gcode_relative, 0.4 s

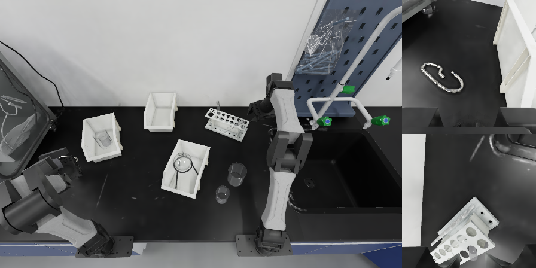R 505 -300 162, 38 4 -93, -89 -25 -38, 36. L 308 510 20, 78 27 -56, 36 -93 4, 22. Camera -112 -64 812, 62 0 -78, -1 -100 0

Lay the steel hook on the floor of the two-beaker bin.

T1 G91 G1 X0.3 Y0.0 Z0.3 A0.0 B0.0 C0.0 S35.9
T2 G91 G1 X8.0 Y3.9 Z-5.2 A0.1 B-0.3 C0.0 S21.8
